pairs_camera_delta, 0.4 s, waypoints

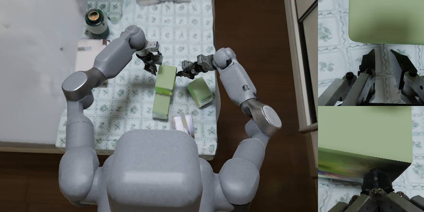R 89 -163 1327, -70 18 69, -6 -98 19, 0. L -18 -180 1332, 31 40 86, -17 91 -37, 21. Camera 1353, 0 -29 -96

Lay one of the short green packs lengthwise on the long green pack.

R: position x=-6 y=+2 z=+0 rotation rx=+0.2 ry=-1.0 rz=-0.1 | L: position x=+7 y=+3 z=-1 rotation rx=-0.3 ry=+0.7 rz=-0.2 grip=+1
